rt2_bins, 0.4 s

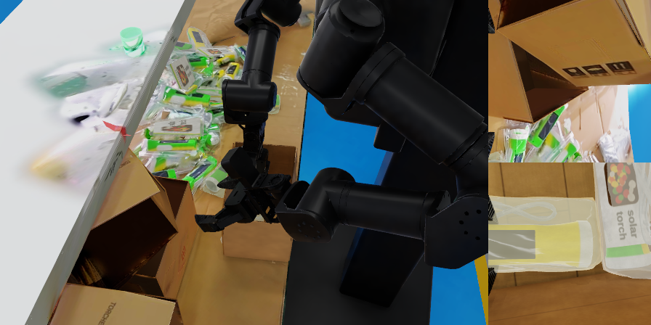R 188 73 41, -2 17 -99, 99 12 0, 40. L 239 276 256, 81 -13 -58, -16 -99 0, 95. Camera -46 796 1082, 21 -61 -76, -94 -33 0

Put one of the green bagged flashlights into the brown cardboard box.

0 128 128 123 128 128 128 255 128 128 128 128 128 128 0
